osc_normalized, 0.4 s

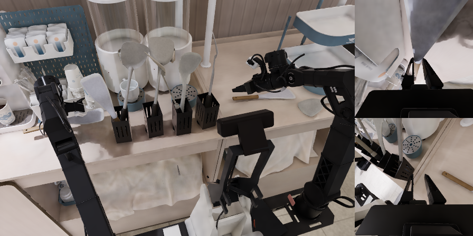R 414 -209 157, 57 57 -59, 51 -81 -28, 28. L 512 486 61, 37 27 -89, -92 -6 -40, 20. Camera -203 197 769, 65 -18 -74, -26 -96 0

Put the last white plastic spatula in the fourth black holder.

[-0.115, -0.559, -0.108, -0.576, 0.041, 0.245, 0.27, -0.046, -0.001, 0.206, -0.158, -0.142, 0.123, 1.00]
